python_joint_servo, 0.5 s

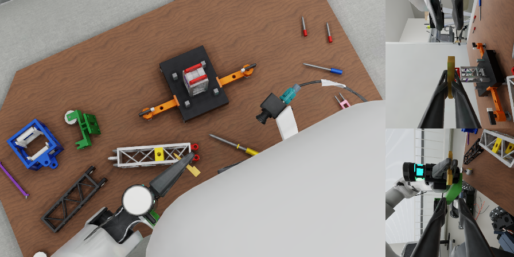R joints 6 -19 17 -14 92 8 51, 183 -28 134, 27 95 -15, 9 -18 -98, 15. L joints -49 42 -95 1 43 35 -5, 215 21 131, 31 -95 -3, -3 3 -100, 5. Camera 151 45 817, 15 -8 -99, -45 -89 0
right.servo_j([0.097, -0.340, 0.295, -0.245, 1.607, 0.137, 0.896])
right.gripper.move(0.015)
left.servo_j([-0.859, 0.725, -1.664, 0.020, 0.746, 0.605, -0.093])
left.gripper.move(0.005)

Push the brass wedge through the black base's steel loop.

right.servo_j([0.039, -0.313, 0.310, -0.153, 1.705, 0.162, 0.963])
left.servo_j([-0.810, 0.736, -1.612, 0.028, 0.763, 0.633, -0.120])
left.gripper.move(0.000)
